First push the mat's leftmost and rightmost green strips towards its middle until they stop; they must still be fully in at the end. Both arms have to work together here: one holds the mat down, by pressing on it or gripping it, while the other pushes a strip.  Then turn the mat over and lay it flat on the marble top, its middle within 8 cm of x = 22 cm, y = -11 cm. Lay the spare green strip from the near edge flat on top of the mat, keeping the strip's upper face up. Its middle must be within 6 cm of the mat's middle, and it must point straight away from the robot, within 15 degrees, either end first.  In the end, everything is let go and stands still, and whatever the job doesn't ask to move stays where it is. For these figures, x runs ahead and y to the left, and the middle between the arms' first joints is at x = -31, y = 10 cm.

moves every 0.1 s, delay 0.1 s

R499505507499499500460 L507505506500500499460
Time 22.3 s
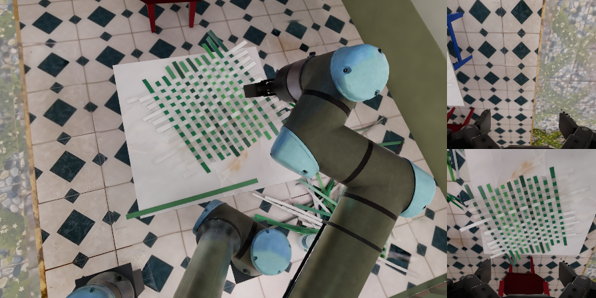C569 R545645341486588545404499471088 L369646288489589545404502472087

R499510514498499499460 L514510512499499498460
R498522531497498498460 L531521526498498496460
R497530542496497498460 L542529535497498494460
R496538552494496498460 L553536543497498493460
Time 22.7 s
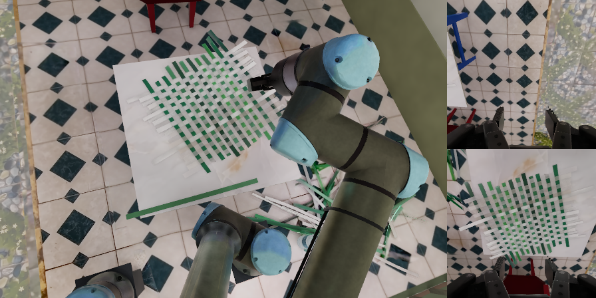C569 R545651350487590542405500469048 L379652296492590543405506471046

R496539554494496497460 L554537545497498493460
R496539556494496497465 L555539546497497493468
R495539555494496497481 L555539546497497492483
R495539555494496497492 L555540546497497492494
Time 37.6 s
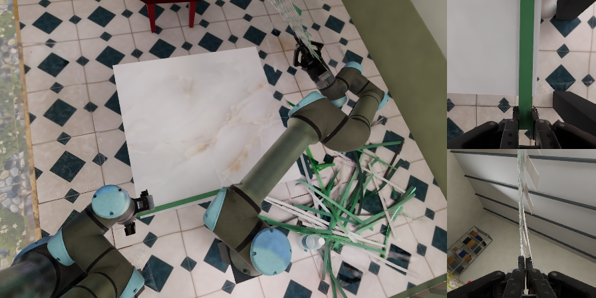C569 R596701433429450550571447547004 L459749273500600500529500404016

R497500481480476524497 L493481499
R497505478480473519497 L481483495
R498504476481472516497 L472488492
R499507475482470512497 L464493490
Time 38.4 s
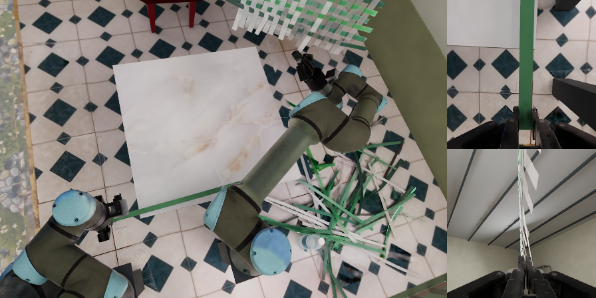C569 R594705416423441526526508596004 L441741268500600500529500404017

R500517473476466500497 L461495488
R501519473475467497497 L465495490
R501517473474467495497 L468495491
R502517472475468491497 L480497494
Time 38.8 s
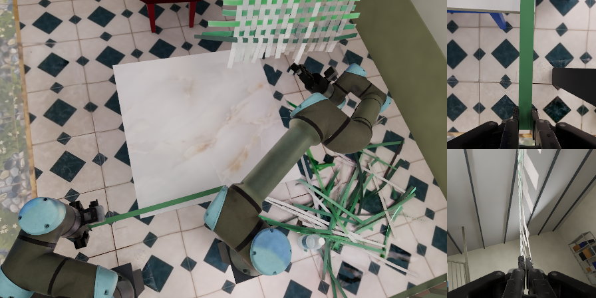C569 R594712405414448506481542589004 L426739263500600500529500404017

R502518473475469489497 L489498497
R502519472476470486497 L498499500
R502520473477471485497
R503520473479472483497
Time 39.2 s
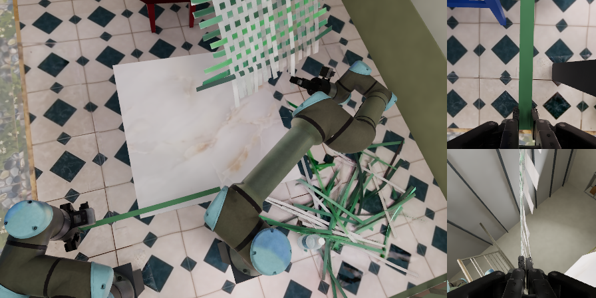C569 R595719395409462485461571559004 L423739263500600500529500404017

R503522473480473482497
R503525474482474480497
R503527474483474480497
R503531476485476479497
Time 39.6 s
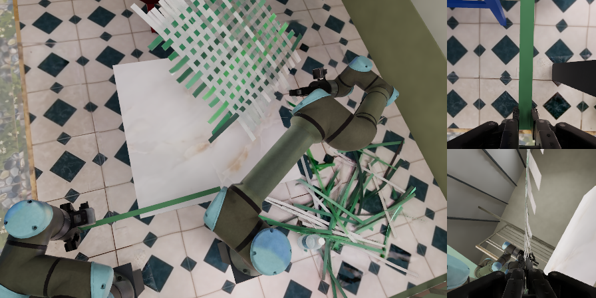C569 R596727387410475464464588530004 L423739263500600500529500404017

R504533477486477478497
R504533480488481479497
R504530482489483480497
R503523487493488485497
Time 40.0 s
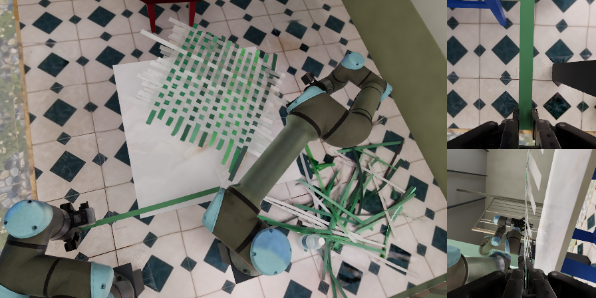C569 R598740378419492442487599504004 L423739263500600500529500404017

R502518491495491489497
R501512496498496495497
R500510499
R499508500
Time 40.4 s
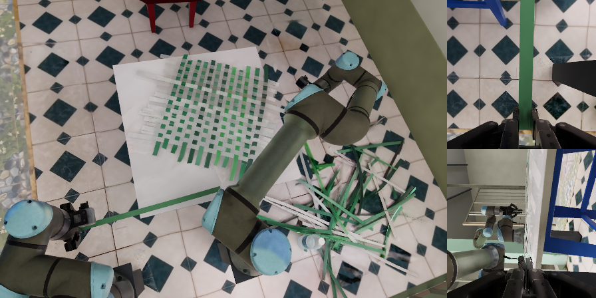C569 R599744375423497436497600500004 L423739263500600500529500404017

R499509500
R499506500
R499505500
R499503500
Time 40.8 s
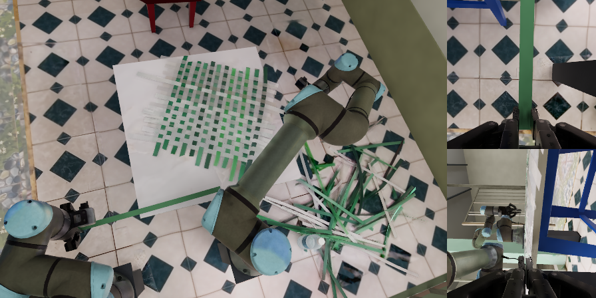C569 R599746375423497436497600500004 L423739263500600500529500404017

R499503500
R499503500
R499503500
hold
hold
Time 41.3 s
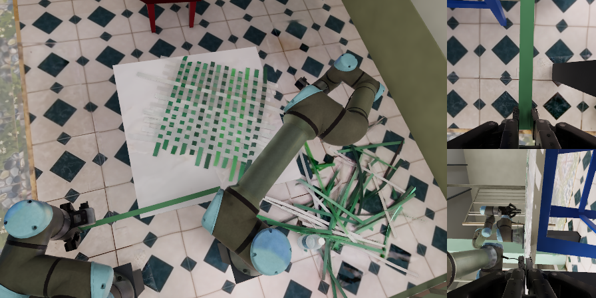C569 R598747375423497436497600499004 L423739263500600500529500404017

hold
hold
R500500500500500500540 L509499505500496500490
R500500500500500500540 L518498510500492500490
R500500500500500500540 L537496520499483500490
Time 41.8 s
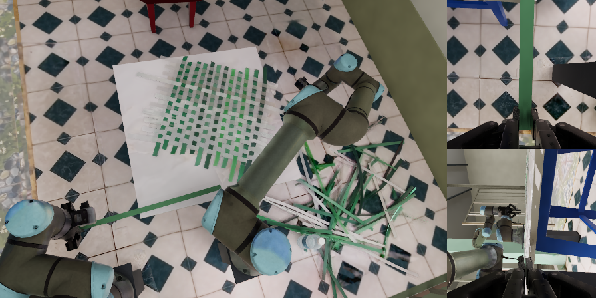C569 R598747375423497436497600499010 L425738264500600500532500405017

R500500500500500500528 L548495526499478500490
R501500500500500500516 L558493532500473500490
R502500500 L559493533500473500490
R509500500500502500500 L559493533500473501490
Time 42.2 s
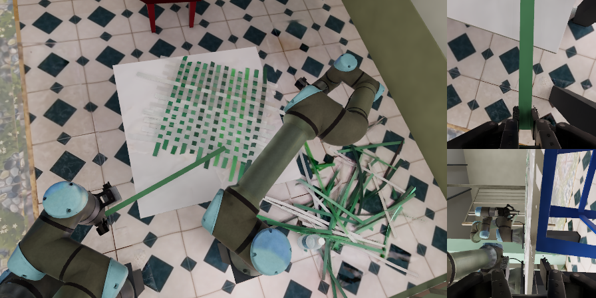C569 R598747376423497436497600500044 L445736275501600500561500421017

R516499500500504499500 L559493533500473501490
R528499500500508498500 L559493533500473500490
R535500500500510498500 L559493533500473500490
R540500498500511498500 L559496532500475500490
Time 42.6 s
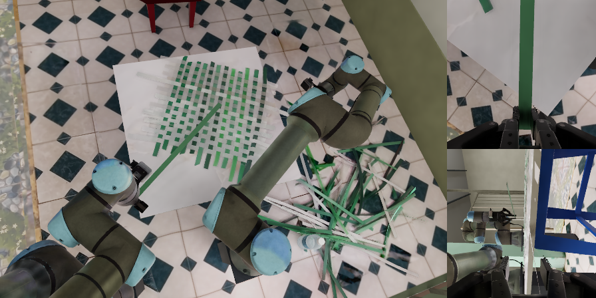C569 R607747376418499442499600500044 L467733288500600500584500446017

R540500497500510499500 L560499530500476501490
R538499495500510499500 L560503530500478502490
R537500494500509500500 L561504529500479503490
R527500494500507500500 L561505529500480504490
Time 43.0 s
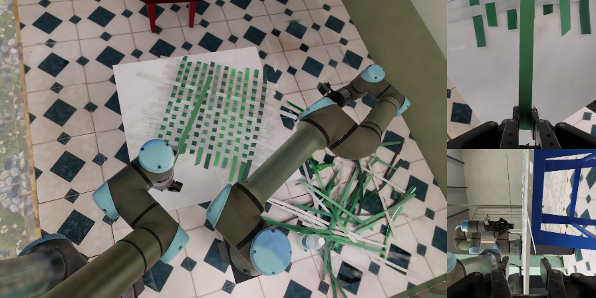C569 R619747375413500451500600500044 L486733297499600500595501469017

R518501496499504500500 L561506528501481503490
R507500498 L560507528500481503490
R504500499 L560507528500481503490
L560506529500480504490
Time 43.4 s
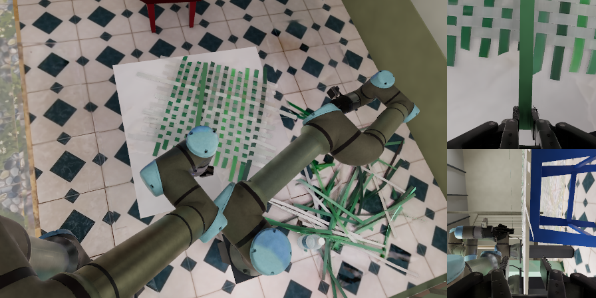C569 R625747374410500456500600500044 L511736310495600499600505497017

L561506528500480503490
L558507527500481503490
L557507526500481503490
L542511519500486503490
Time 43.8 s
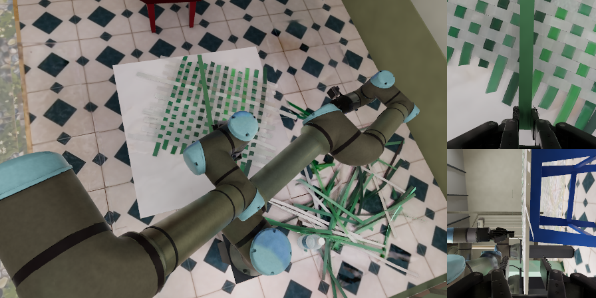C569 R625747374410500456500600500044 L533738320491600497597509521017

L528514513500491502490
L510517504500497501490
L505515502
L500511499
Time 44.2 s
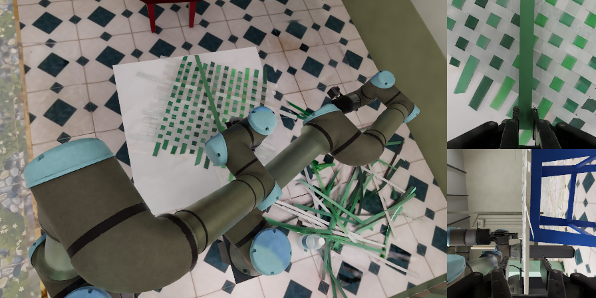C569 R625747374410500456500600499044 L540743324490599497595510529017

L499508499
L499504499500500500523
L499502499500500500523
L499500499500500500523
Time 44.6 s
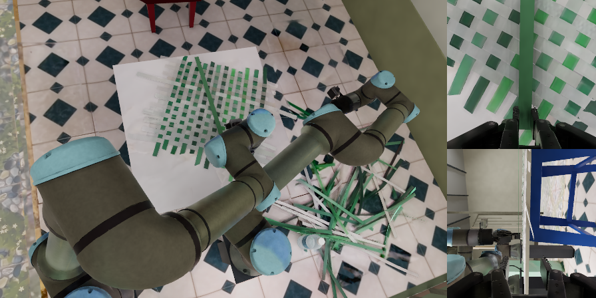C569 R625747374410500456500600499044 L540745324490599497595510529024

L499498499500500501515
L499489499
L499479499
L501463500
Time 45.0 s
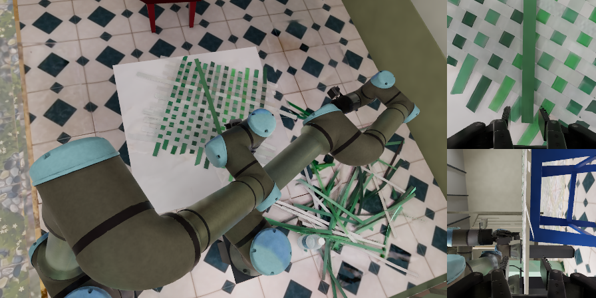C569 R625747374410500456500600499044 L540742323489599497595511529039

L501454500
L501450501
L500454501
L500467501
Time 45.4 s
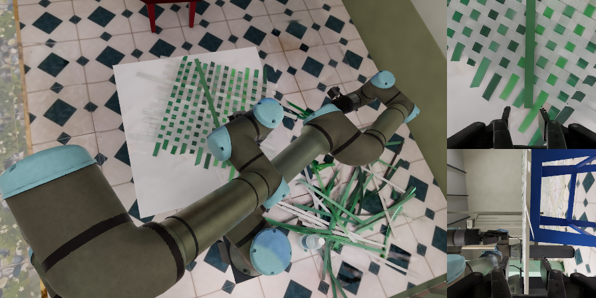C569 R625747374410500456500600499044 L540728323489599497595511529039

L500477500
L500489500
L500494500
hold
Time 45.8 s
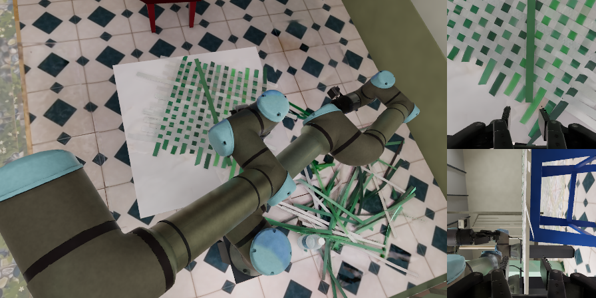C569 R625747374410500456500600499044 L540720323489599497595511529039

hold
hold
hold
hold
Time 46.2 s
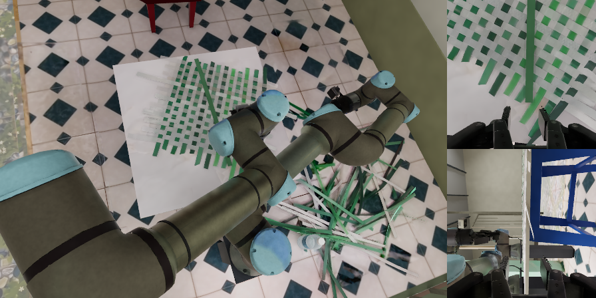C569 R625747374410500456500600499044 L540720323489599497595511529039

hold
hold
hold
hold
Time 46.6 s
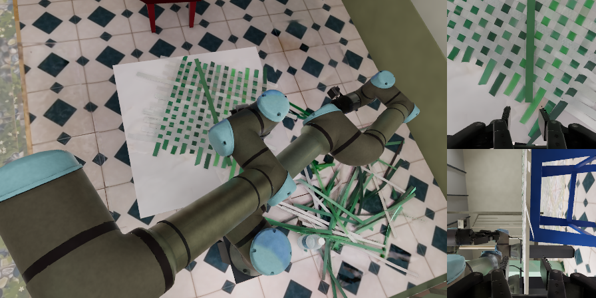C569 R625747374410500456500600499044 L540720323489599497595511529039

hold
hold
hold
hold
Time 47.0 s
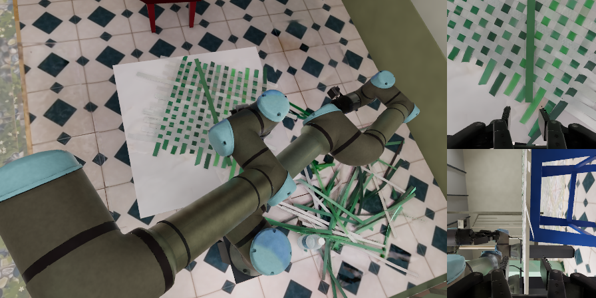C569 R625747374410500456500600499044 L540720323489599497595511529039

done
